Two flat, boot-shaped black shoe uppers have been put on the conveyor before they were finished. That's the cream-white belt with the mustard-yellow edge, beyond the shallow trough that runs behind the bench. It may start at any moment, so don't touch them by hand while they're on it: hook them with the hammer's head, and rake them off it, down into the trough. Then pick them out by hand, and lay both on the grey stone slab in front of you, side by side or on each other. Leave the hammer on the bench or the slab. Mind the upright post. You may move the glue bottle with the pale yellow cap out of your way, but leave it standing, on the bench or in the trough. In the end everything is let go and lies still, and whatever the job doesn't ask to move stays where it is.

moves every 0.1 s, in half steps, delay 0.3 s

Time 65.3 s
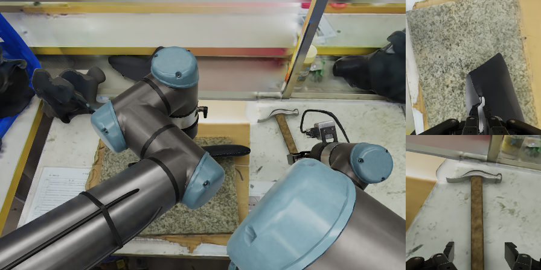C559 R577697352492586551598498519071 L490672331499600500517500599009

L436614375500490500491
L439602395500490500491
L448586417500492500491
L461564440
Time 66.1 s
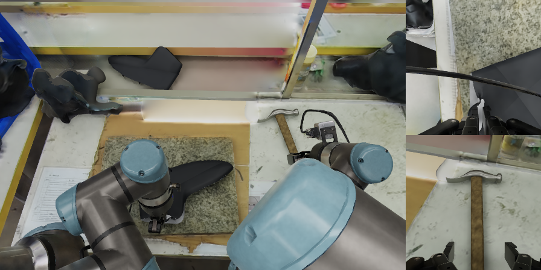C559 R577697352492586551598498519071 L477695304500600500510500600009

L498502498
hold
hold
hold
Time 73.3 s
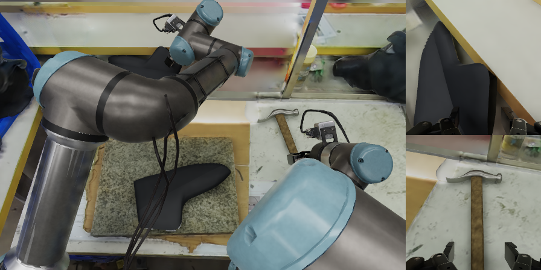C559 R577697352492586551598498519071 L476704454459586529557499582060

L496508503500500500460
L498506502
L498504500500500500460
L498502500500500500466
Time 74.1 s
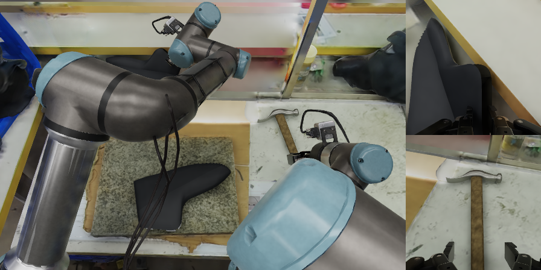C559 R577697352492586551598498519071 L474707455459586529557499582023

L503494496
L503484492
L505476491
L508468489
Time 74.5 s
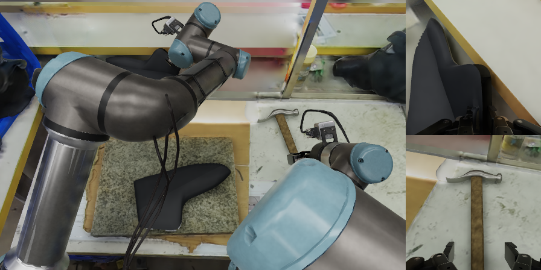C559 R577697352492586551598498519071 L474707455459586529557499582023

L510462489
L511460489
L509468491
L507476495
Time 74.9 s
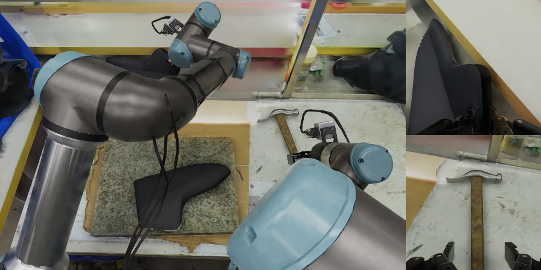C559 R577697352492586551598498519071 L474705454459586529557499582023

L504484497
L504488499
L504490499
L504492499
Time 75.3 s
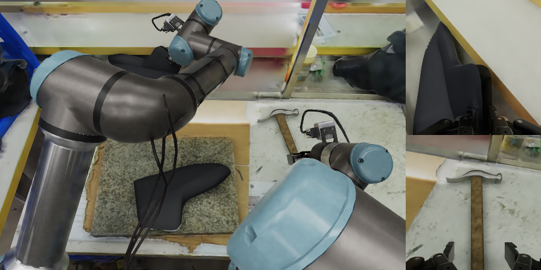C559 R577697352492586551598498519071 L475703453459586529557499582023

L504492499
L504494501
L504496501
hold
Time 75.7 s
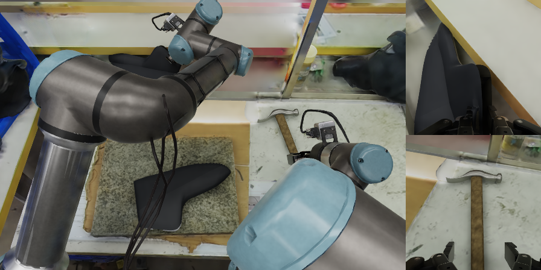C559 R577697352492586551598498519071 L475702453459586529557499582023

hold
hold
hold
hold
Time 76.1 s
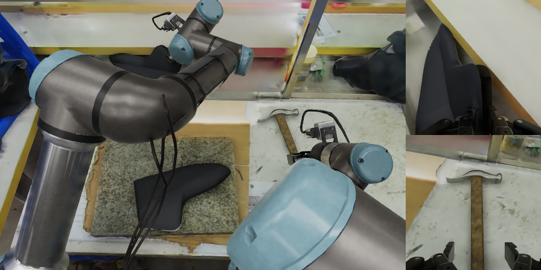C559 R577697352492586551598498519071 L476701453459586529557499582023

hold
hold
hold
hold
hold
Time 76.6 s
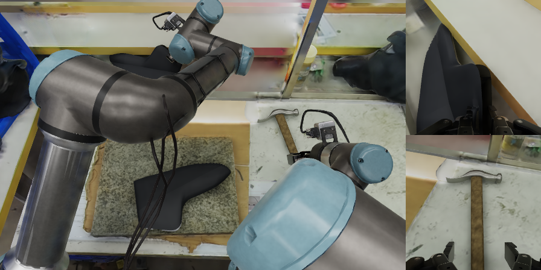C559 R577697352492586551598498519071 L476701453459586529557499582023

hold
L500494500498498498490
L506474503497494492490
L514442504494486483490
L524400501492478473490
L531354494489468464490
L535310482488460456490
L535278464484454452490
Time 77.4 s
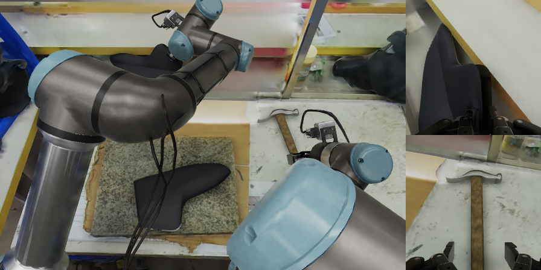C559 R577697352492586551598498519071 L477699453461588527555498584023

L532254444482450449490
L523304451485460460490
L519300436483460461490
L514302425483460463490
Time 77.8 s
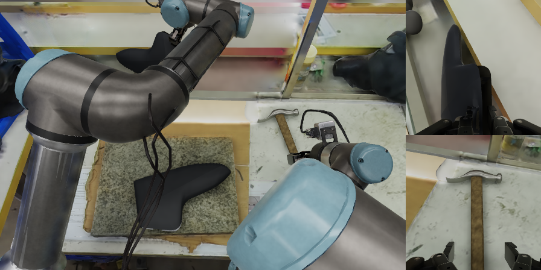C559 R577697352492586551598498519071 L481679452473595518541495591023

L513302415483460463490
L509316414484462468490
L505354428487470474490
L503400448490480483490
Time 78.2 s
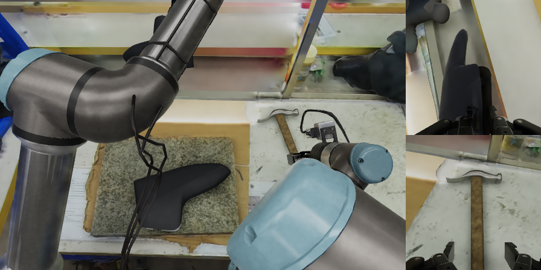C559 R577697352492586551598498519071 L483655445487599507524496597023

L502440468495488489490
L500466482497494494490
L499482490
L499490494
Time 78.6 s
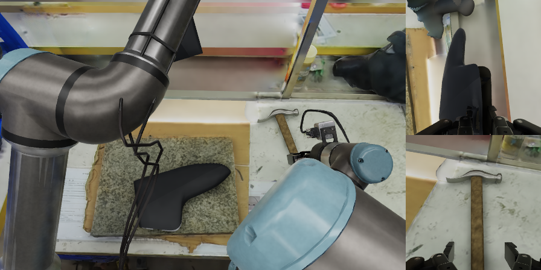C559 R577697352492586551598498519071 L484636436499600500510500600023

L501492496
L500494498
hold
hold
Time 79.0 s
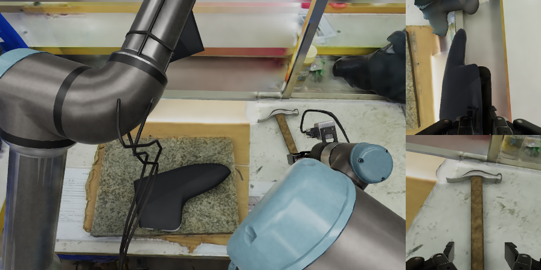C559 R577697352492586551598498519071 L484634435500600500508500600023

hold
hold
hold
hold
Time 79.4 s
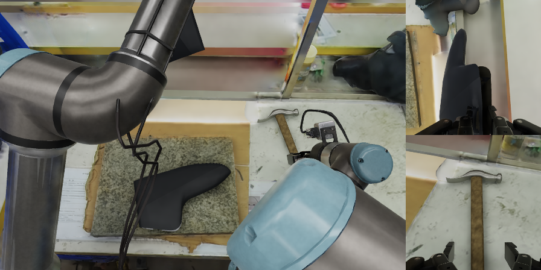C559 R577697352492586551598498519071 L484633435500600500508500600023

L498502500
L496502499500494502490
L492502499500488502490
L486502496500478502490
L478502495500470500490
L473502492500460500490
L467500492500450500490
L461500489500442500490
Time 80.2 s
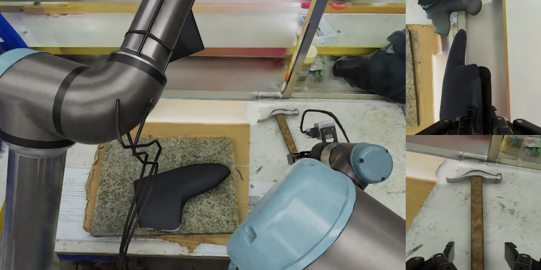C559 R577697352492586551598498519071 L484633435500600500504500600023

L455500488500434500490
L451502486500428500490
L446502483500422500490
L444504481500416500490
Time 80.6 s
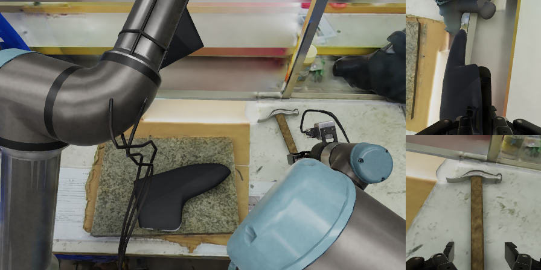C559 R577697352492586551598498519071 L479633434500600500481500598023

L440504478500410500490
L439504476500406500490
L437504476500402500490
L435506473500400500490
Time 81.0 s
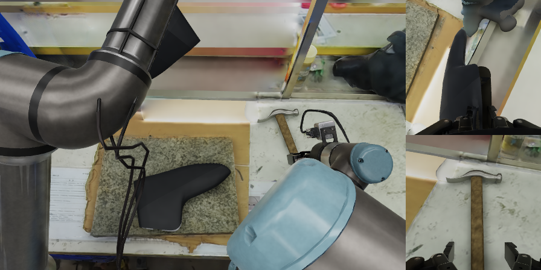C559 R577697352492586551598498519071 L474634432500600500454500589023

L433506471500398500490
L433508469500396500490
L432508467500396500490
L434508465500396500490
